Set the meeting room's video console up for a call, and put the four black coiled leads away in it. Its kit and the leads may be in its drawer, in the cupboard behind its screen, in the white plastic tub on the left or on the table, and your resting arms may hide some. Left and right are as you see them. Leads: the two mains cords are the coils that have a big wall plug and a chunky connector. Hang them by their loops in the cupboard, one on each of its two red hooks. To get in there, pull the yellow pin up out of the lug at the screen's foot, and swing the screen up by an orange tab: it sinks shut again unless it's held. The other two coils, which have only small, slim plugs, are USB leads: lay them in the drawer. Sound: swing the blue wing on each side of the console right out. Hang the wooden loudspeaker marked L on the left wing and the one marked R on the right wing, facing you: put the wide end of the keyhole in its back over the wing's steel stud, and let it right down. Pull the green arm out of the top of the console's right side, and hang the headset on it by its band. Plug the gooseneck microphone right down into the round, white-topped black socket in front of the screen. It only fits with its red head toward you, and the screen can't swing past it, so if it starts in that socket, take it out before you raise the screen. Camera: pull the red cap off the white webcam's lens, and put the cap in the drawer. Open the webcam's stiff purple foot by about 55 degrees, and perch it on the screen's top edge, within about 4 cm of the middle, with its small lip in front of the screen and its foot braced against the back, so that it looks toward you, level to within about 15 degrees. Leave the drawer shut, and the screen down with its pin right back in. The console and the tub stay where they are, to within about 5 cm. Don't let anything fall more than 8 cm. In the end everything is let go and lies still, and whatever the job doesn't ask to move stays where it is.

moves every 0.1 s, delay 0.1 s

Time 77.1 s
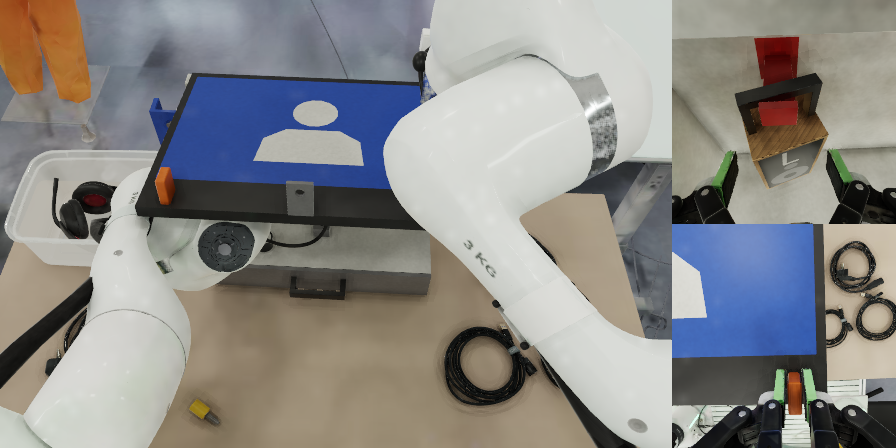C555 R529642360501598521600500493013e579620249 L470710433506550586600500493080e434645278

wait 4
L501502502
L501504505
L500504506
L500503508501499501500
L501503507
L502503506
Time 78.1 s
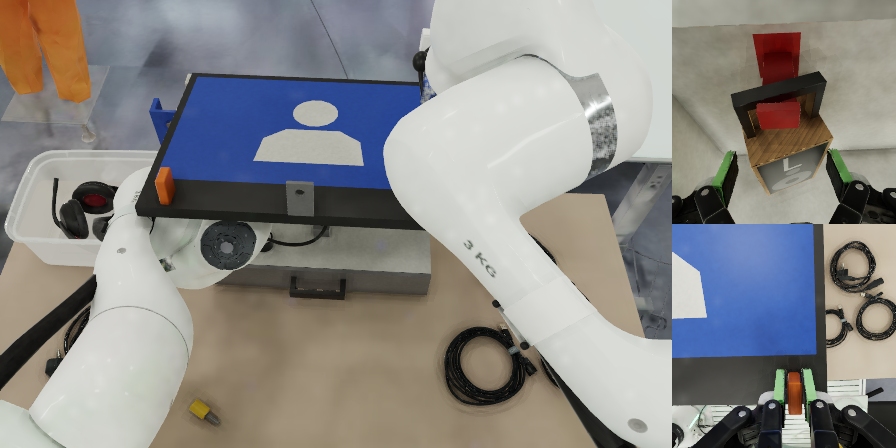C555 R529642360501598521600500493013e579620249 L470711434506550586600501493080e434646280

L500502504
L500500502
L501500501500500499460
L501500501500500499460
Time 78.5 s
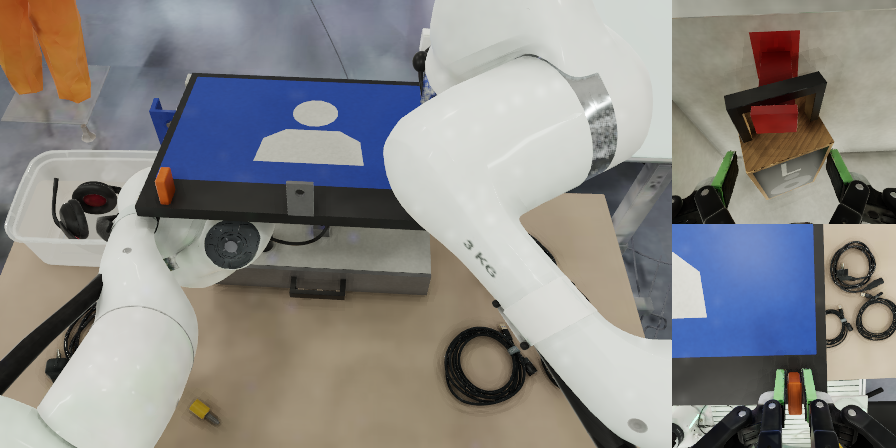C555 R529642360501598521600500493013e579620249 L470712435505550586600501494078e435647280

L500500502500500500460
L500500501501500500460
L500500501500500500460
L500500500500500500460
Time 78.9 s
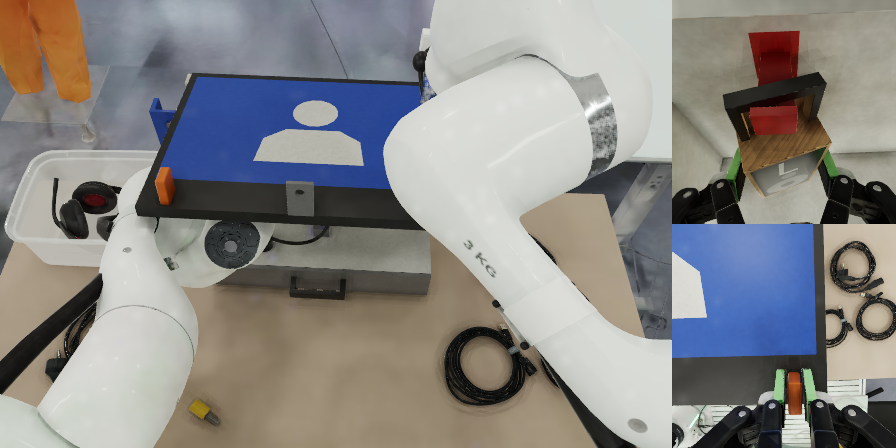C555 R529642360501598521600500493013e579620249 L470712435505550586600501494064e435647281

L500500500500500500460
hold
hold
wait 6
L500500500500500500514
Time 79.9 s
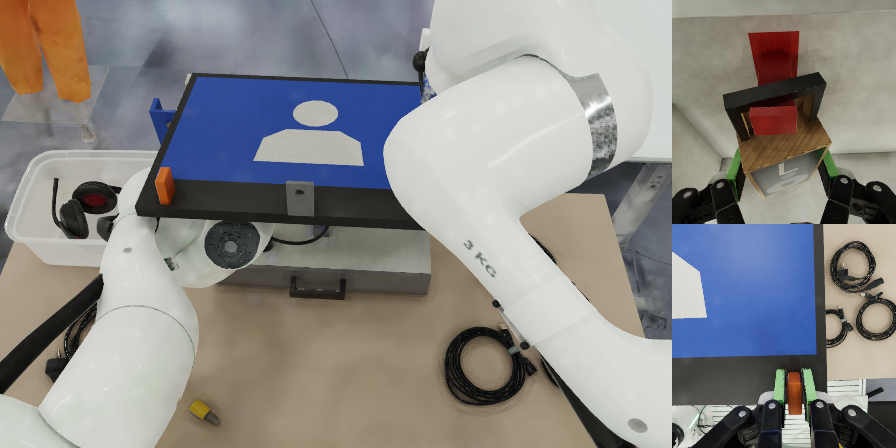C555 R529642360501598521600500493013e579620249 L470712435505550586600501494064e435647281

L500500500500500500513
L500500500500500500513
L500500500500500500507
hold
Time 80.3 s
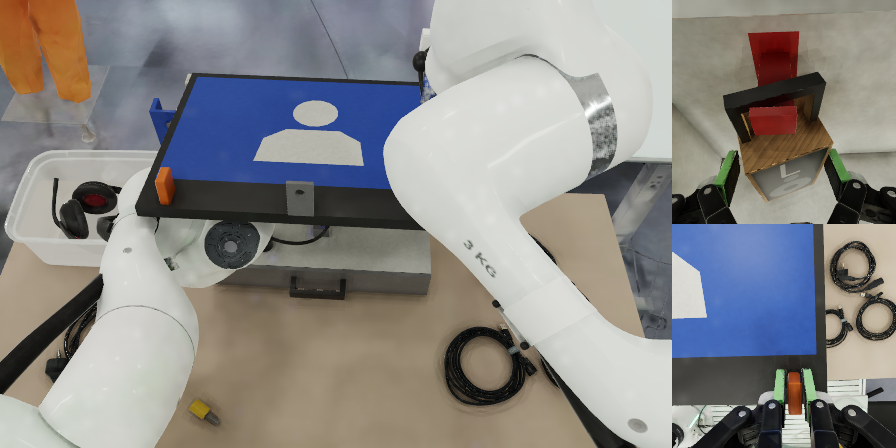C555 R529642360501598521600500493013e579620249 L470712435505550586600501494077e435648281

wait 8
L499500500500496500500
L499500501500491500500
L501499500500489501500
L502499500500489500500
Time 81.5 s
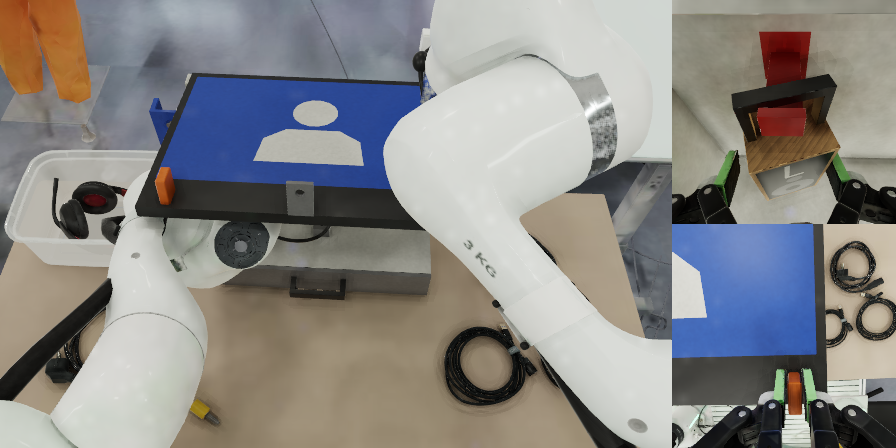C555 R529642360501598521600500493013e579620249 L470712436499550587600500501077e438649279

L498499501500490500500
L497499502500490500500
L500499501500490500500
L500498500500489501500
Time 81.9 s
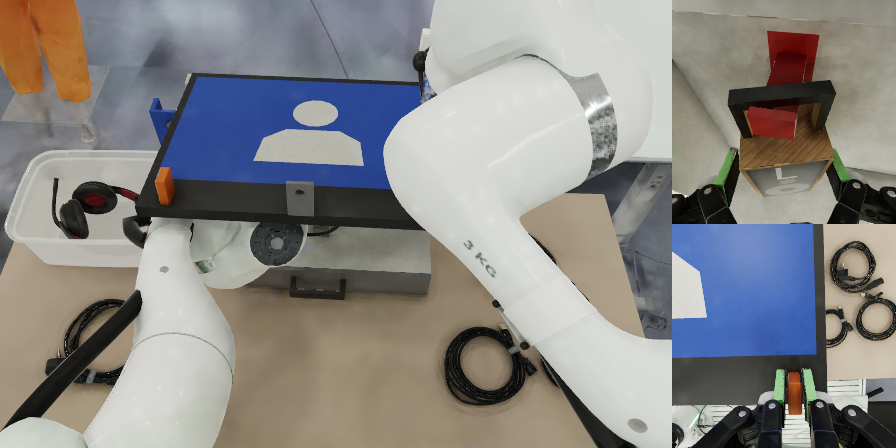C555 R529642360501598521600500493013e579620249 L470712436486550585599500516077e443653277

L499499500500494501500
hold
L498500500
hold
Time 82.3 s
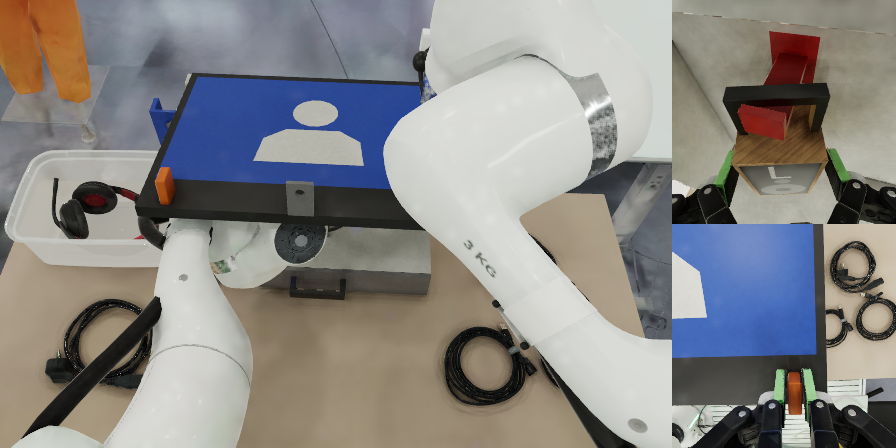C555 R529642360501598521600500493013e579620249 L469712436480550584597501523077e446656276

hold
hold
hold
hold
L500500500500500500460
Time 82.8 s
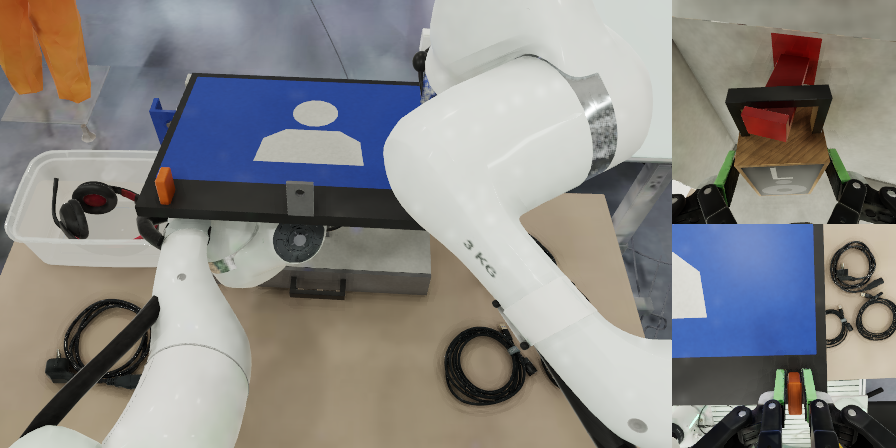C555 R529642360501598521600500493013e579620249 L469712436480550584597501523077e445656276

L500500500500500500460
L500500500500500500460
L500499500500500500460
L500499500500500500460
